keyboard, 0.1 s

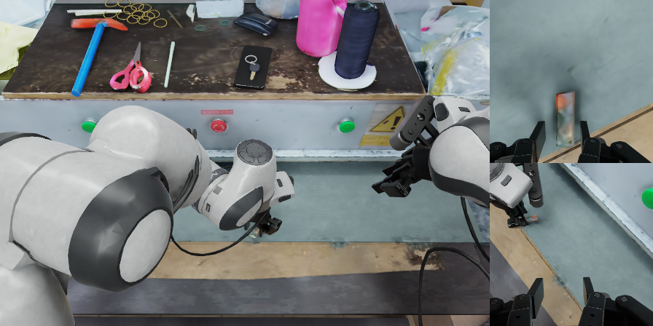R 283 640 431, -35 89 28, 62 0 79, 44. L 24 907 455, 2 100 4, 88 0 -47, 40. Camera 933, 0 80 59, 100 0 0

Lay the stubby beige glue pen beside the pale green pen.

R> x1 L> x1
